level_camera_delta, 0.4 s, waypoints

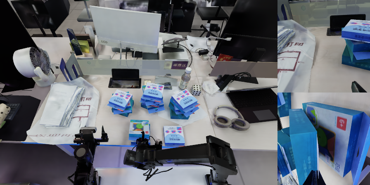R -3 767 294, -9 61 79, -6 79 -61, 2. L -255 716 340, -6 15 99, 100 7 5, 88. Camera 858, -1 77 63, 100 2 0

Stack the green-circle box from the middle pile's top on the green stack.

R505526493484499496498 L500500500
